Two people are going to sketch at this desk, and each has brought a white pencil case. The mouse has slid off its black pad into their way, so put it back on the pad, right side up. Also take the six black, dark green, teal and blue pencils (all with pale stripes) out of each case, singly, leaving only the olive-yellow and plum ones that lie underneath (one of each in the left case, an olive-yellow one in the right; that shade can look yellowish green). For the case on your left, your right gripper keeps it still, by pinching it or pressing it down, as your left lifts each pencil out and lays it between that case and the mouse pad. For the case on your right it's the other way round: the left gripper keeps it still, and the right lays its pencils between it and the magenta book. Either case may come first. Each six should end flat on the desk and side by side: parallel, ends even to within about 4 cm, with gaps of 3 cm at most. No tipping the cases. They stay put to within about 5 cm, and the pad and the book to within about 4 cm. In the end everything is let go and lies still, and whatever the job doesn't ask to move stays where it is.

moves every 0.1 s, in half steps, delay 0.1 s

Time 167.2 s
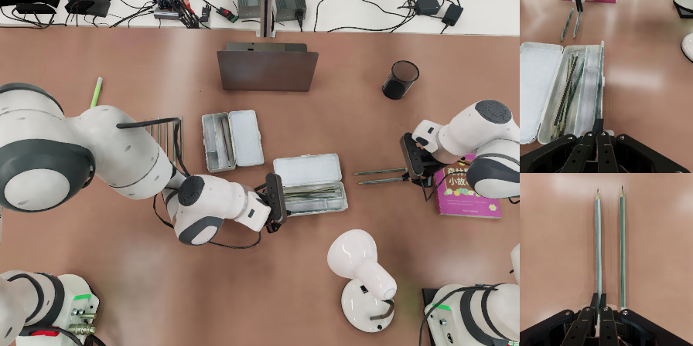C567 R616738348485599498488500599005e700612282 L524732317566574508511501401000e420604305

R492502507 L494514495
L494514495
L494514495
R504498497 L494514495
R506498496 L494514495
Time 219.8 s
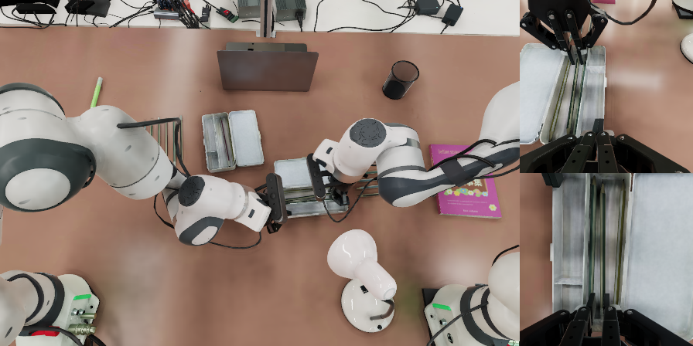C567 R558737334498600499482500598014e655605315 L524732317567574508511501401000e420604305

R508518515502504496500 L490514497
R508518515502506496500 L490514497
R508520515502506496500 L490514497
R508520515502506496500 L490514497
R508518515502506496500 L490514497
R505516516502506496500 L490514497
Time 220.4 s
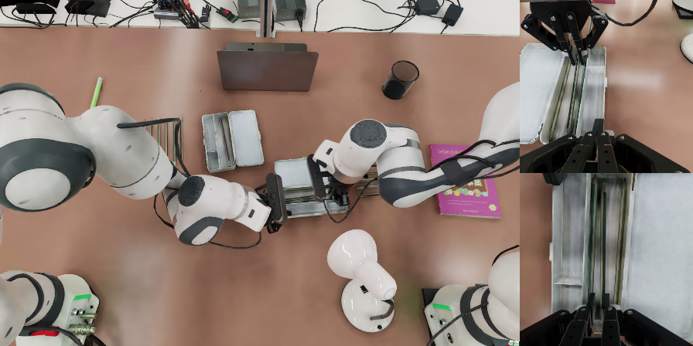C567 R558737334498600499481500598014e655606316 L524732317567574508511501401000e420604305

R507516517502506496500 L490514497
R507514517502506496500 L490514497
R507514517502506496500 L491514496
R505514516502506496500 L491514496
R505514516502506496500 L490514497
R505514516502506496500 L490514497
R505514516502506496500 L491514496
R505502516502506496500 L491514496
R505492516502506496500 L491514496
R504488513502506496500 L491514496
R503484513502506496500 L490514497
R504484511502506496500 L491514496
R503486508503508495500 L491514496
R504486506501508494500 L491514496
R503488504501508494500 L491514496
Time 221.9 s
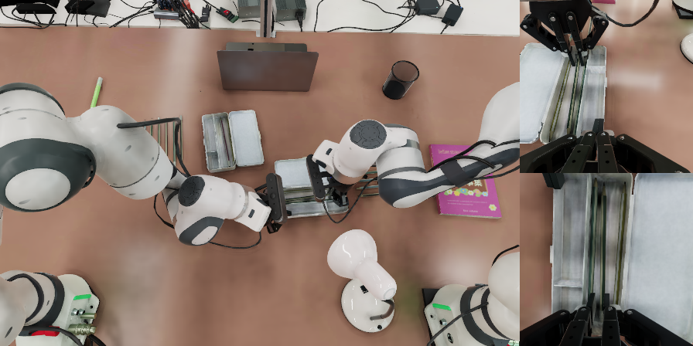C567 R557737334497600500482500598014e655606316 L524732317567574508511501401000e420604305

R504490504501508494500 L491514496
R506490505501506494500 L490514497
R506492505501506494500 L491514496
R508492506501506494500 L491514496
R508492506501506494500 L491514496
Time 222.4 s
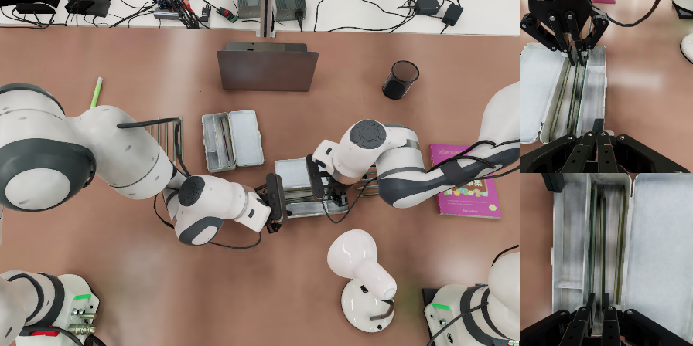C567 R557737333497600500482500598014e655606316 L524732317567574508511501401000e420604305

R506492505501506494500 L491514496
R505492507500504496500 L491514496
R504494509 L491514496
R504496509 L491514496
R503498508 L491514496
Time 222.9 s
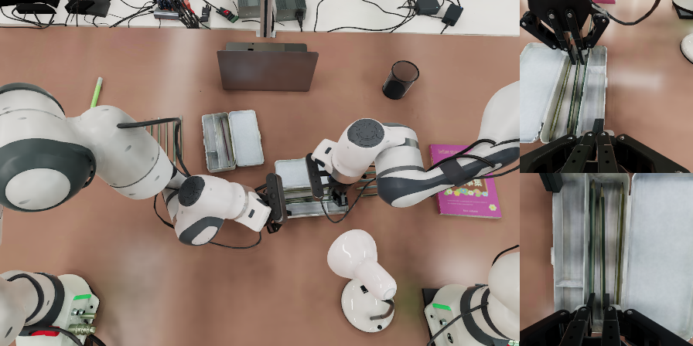C567 R557736333499600499485501599014e655605316 L524732317567574508511501401000e420604305

R504498506 L490514497
R503498504 L491514496
L491514496
L491514496
L491514496
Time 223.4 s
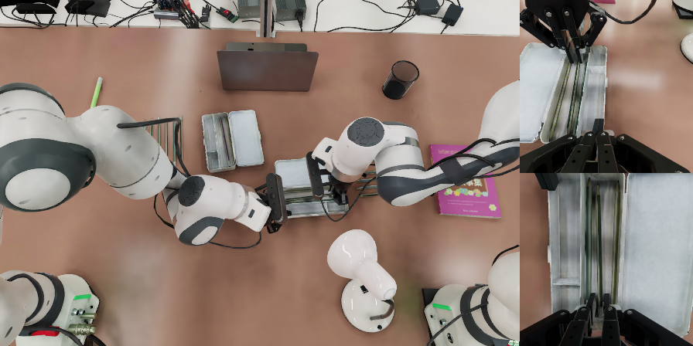C567 R558735334500600500485500599014e655605315 L524732317567574508511501401000e420604305

L491514496
L491514496
L491514496
L490514497
R501506498 L491514496
R501510498500502500500 L491514496
R501514498 L491514496
R498516499 L491514496
R497516501 L491514496
R495516502 L491514496
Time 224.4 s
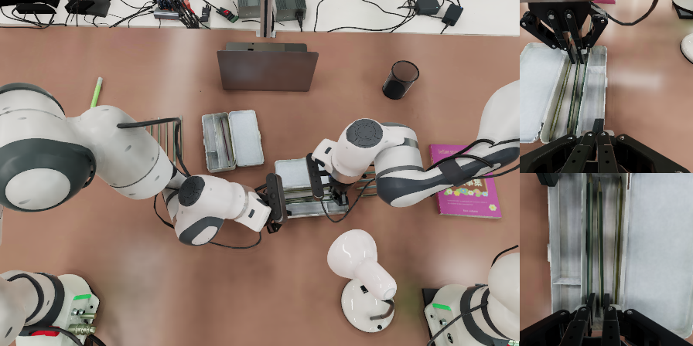C567 R558737334501600500485501599014e654605315 L524732317567574508511501401000e420604305

R494514504 L491514496
R493512505 L491514496
R493512505 L491514496
R493512505 L491514496
R493512505 L491514496
R493514505 L491514496
R493512505 L491514496
R493512505 L491514496
R493512505 L491514496
R493512505 L491514496
R493512505 L491514496
R493512505 L491514496
R493512505 L491514496
R494512504 L491514496
R496504503 L491514496
R499496502 L491514496
R498492504 L491514496
R500488504 L491514496
R500488504 L491514496
R500490504 L491514496
